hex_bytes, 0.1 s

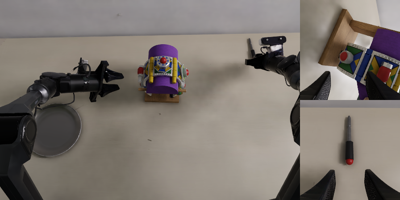R 404 812 552, -1 74 67, 100 0 1, 37. L -133 750 425, 80 51 32, 39 -84 37, 44. Camera 872, -2 90 43, 100 3 0

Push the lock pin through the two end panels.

7FA8028027FA7F87FAA038008008008008008008A6
